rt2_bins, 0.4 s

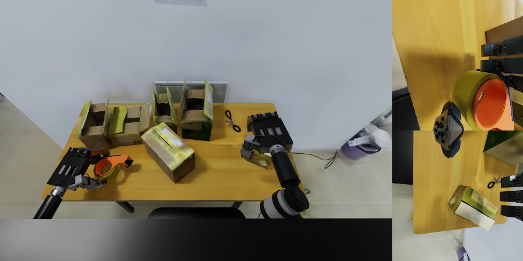R 421 -223 214, -14 -7 -99, -79 61 7, 114, tips -109 -42 144, -160 -172 130, -135 -194 129, -107 -211 122. L 373 419 77, 4 -22 -97, 90 43 -6, 64, tips -106 48 142, -143 152 129, -96 147 136, -70 163 128. Base. Head 0 54. Camera 42 2 860, 58 0 -81, 0 -100 0

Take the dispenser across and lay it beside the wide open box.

0 128 128 128 128 128 128 0 128 128 128 128 128 128 128 128 128 128 128 128 123 139 119 131 130 131 115 128 128 128 128 128 128 128 128 128 128 128 128 128 128 128 128 128
